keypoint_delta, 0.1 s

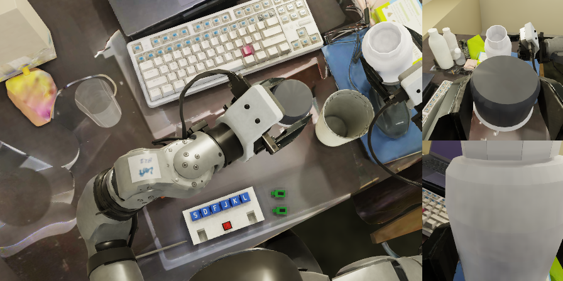R 278 790 315, -53 10 84, 76 -38 53, 72. L 104 658 188, 78 28 56, 58 0 -81, 53. Camera 984, 0 98 20, 100 0 0

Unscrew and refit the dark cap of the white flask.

R506494475521495521489468490 L500498500488498518515499481
